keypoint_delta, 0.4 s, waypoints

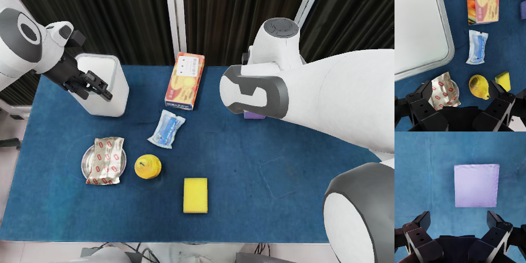R 165 764 380, 0 100 -4, 100 0 -2, 85. L -268 652 355, 39 91 -12, 87 -41 -28, 85. Camera 865, 0 93 36, 100 0 0

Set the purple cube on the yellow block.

R527496536501500508501499509 L500500500504498498496502501
